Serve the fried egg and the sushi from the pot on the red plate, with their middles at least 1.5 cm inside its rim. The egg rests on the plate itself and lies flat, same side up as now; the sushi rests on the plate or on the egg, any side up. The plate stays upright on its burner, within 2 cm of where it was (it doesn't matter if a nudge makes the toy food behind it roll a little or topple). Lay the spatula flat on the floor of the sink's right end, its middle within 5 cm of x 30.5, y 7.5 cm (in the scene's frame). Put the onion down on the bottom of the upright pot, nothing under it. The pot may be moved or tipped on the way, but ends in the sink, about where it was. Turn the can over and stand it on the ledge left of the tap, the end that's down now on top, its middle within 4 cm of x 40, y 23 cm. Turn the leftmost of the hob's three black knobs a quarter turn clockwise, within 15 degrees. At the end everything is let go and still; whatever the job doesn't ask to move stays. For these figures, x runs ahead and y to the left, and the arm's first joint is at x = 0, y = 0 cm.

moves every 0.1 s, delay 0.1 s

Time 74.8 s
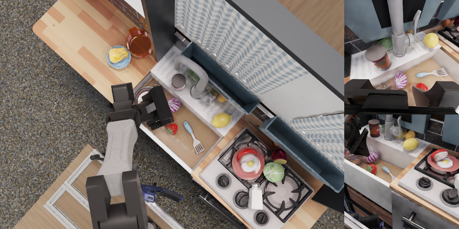C585 R495729272573563527534501406062

R499498503502501497500
R499498504501501497500
R499498503501501497500
R498498503501500497500
R498498502
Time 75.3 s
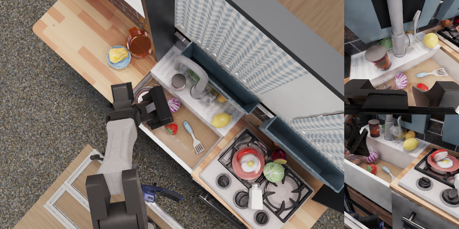C585 R495729272574562527534502406062

R499499501
hold
hold
hold
hold
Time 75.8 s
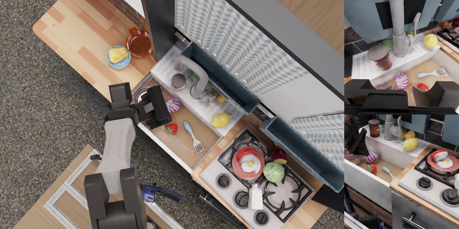C585 R495728272575560528534501406062

hold
R502501504501500501500
R504503508503500501500
R507508509
R509513510
R512516508
R513517506
R511514504
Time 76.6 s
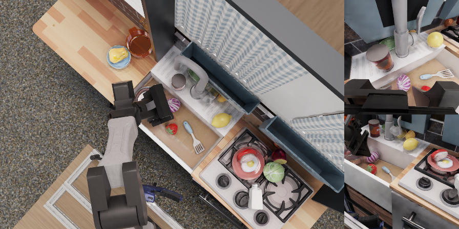C585 R497732275575559529533504406062

R508514501500499501500
R507514498
R507515496498499501500
R508515495
R507512495
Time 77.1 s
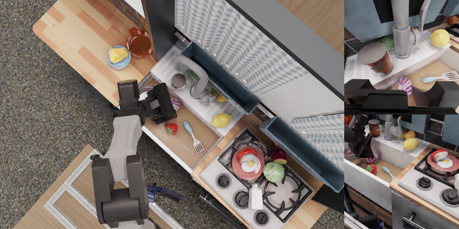C585 R499735277576558530534504406062

R506512495498500501500
R506512494
R505511494
R504509494
R504507494
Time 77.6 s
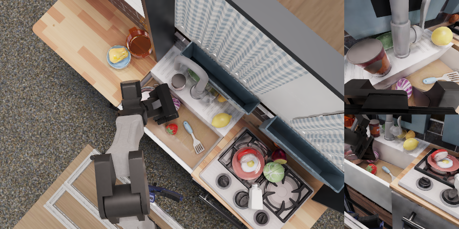C585 R501737277576558529533503406062

R503507494
R503507494
R503507494
R502506495
R501504497
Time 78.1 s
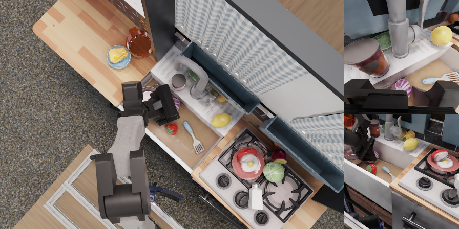C585 R501738276576559528533503406062

R499502499
hold
hold
hold
hold
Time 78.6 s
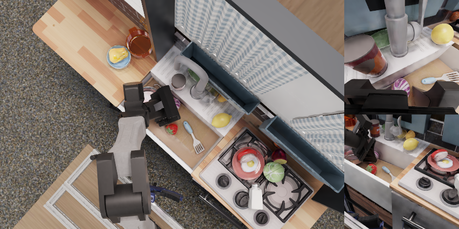C585 R501739275575560528533503406062

hold
R500499500499500500492
R500499500499500500492
R500499500500500500483
R500499500500500500483
R500499500499500500487
R500499500499500500490
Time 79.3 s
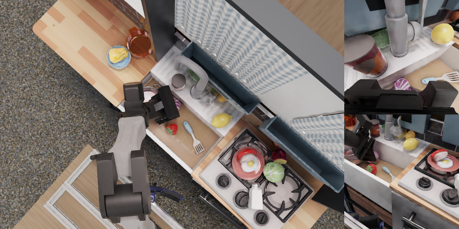C585 R501739275575560528533503406044

R500499500499500500492
R500499500499500500492
R500499500500500500492
hold
hold
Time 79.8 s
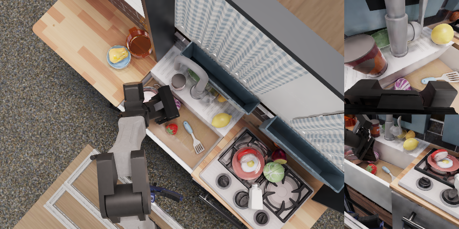C585 R501739275575560528534502406043

R500495503
R500491505499500500490
R495483505499497501490
R490476506500494502490
R484471506501488504490
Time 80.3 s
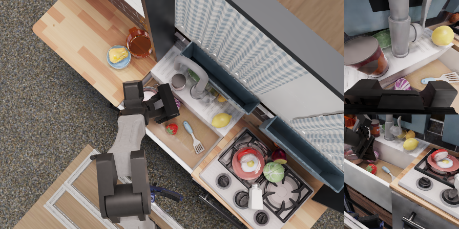C585 R501738275574561527534499406043

R479465509502484506490
R475468509502478507490
R471475508500474508490
R468482507500472508490
R468484509500472509490
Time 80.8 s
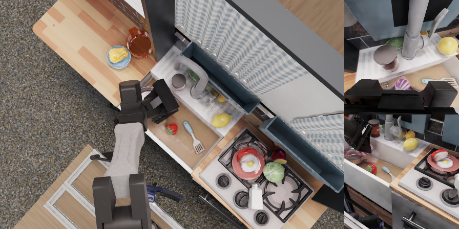C585 R496729276563568539552500415042

R469486510501472509490
R471487511502473509490
R472491512503474508490
R473493512503474507490
R476498514503477506490
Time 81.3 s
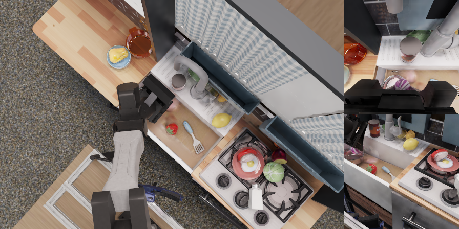C585 R486728277540576551576504435042

R480501515504480505490
R487507513504485504490
R492514510503490502490
R496519506502494501490
R498519502501496500490
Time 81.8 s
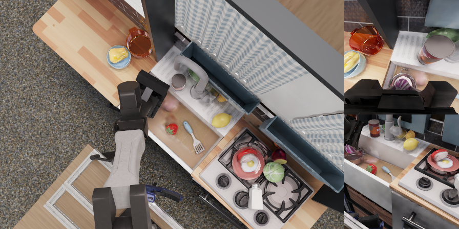C585 R480730281524578558587510451042

R500514501
R501511502502499500490
R501509503
R501509502
R501509500501500500490
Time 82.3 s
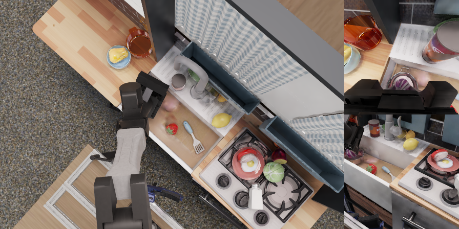C585 R480735280522579558588509454042

R502510499
R502508500
R502506500
R501504501
R501503501
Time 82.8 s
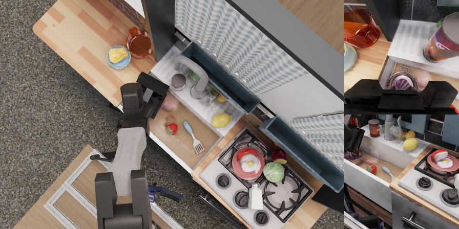C585 R480737280522579557588509454042

R501503500
R501503500
R501503500
R501501501
hold
hold
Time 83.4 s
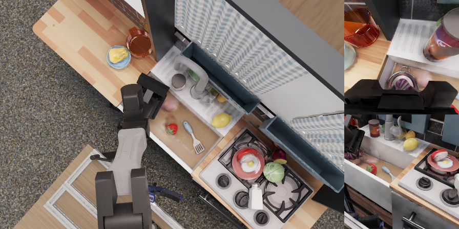C585 R480738280522578558588510454042

hold
hold
hold
R501500499499500500515
R501500499499500500515
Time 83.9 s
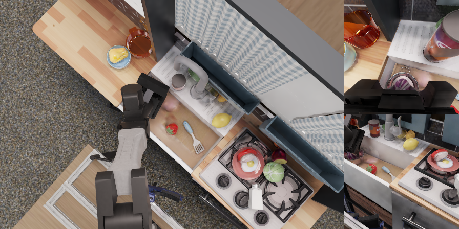C585 R480738280522578559588510454044

R501500499499500500512
hold
hold
hold
hold
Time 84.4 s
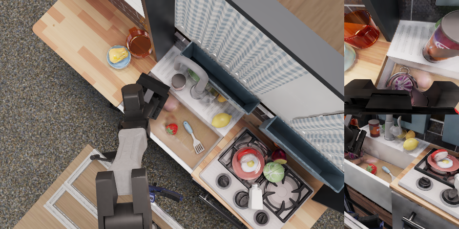C585 R480738280522578558588510454057

R499495503
R499490507
R499477506
R499464505
R501448495500501500500
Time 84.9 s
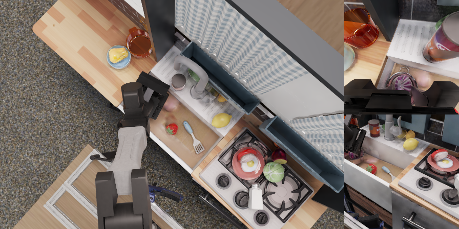C585 R480737280522580556588508453057

R502432489500502499500
R504428484500503499500
R505433476498503499500
R505452474496503499500
R505468476494503499500
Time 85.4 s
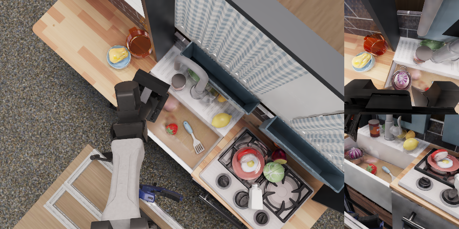C585 R481714276523580556588508453057

R504483484495503499500
R503489491497503499500
R502490497
R501488502503503500500
R501486505504502500500
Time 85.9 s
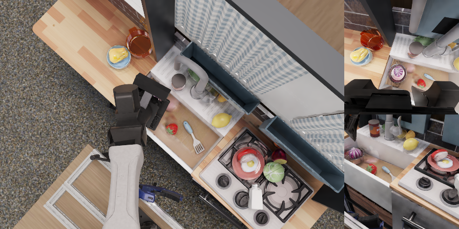C585 R482711269524584549588503452057

R501486506505502500500
R500486506505502500500
R500489505504501500500
R500494504
hold
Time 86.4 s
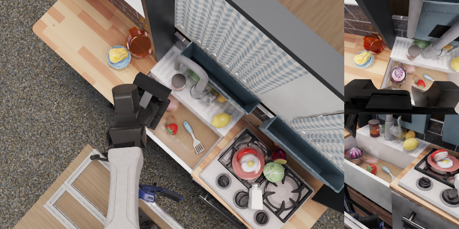C585 R482708271525582551587504450057

R499502500
R499502500
R499502500
R499502500
R499502500
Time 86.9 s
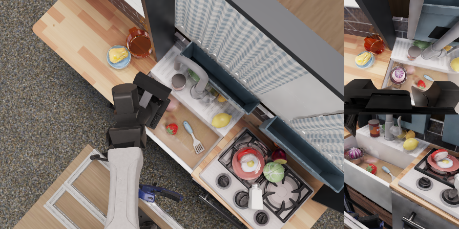C585 R482707271525582552586505450057

hold
hold
hold
R500502499
hold
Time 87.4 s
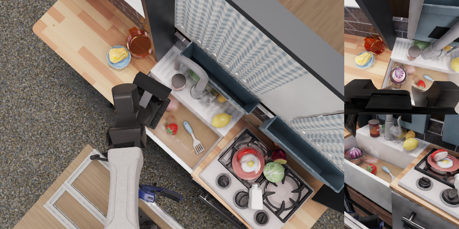C585 R482707271525582552586505450057

hold
hold
hold
hold
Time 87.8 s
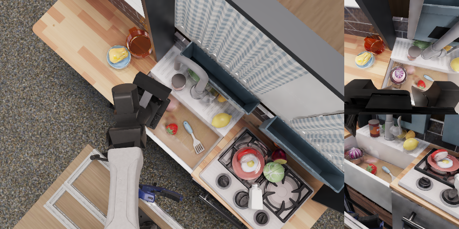C585 R482707271525582552586505450057

hold
hold
hold
hold
R500502499
done
